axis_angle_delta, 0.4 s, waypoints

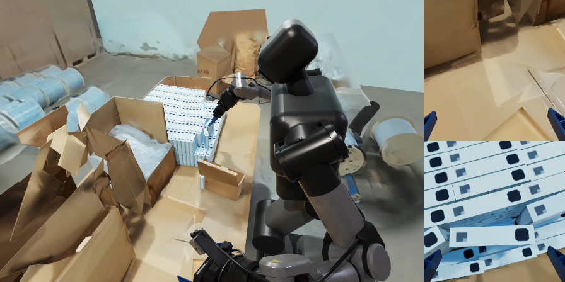R 373 -420 186, 52 -9 -85, -18 -98 0, 101. L 244 403 239, 75 -34 -57, -41 -91 1, 101. Camera 122 712 909, 18 -78 -60, -97 -22 0

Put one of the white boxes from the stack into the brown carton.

right position: 0.0 -0.2 -1.8; rotation: 0.48 0.86 0.20 0.4
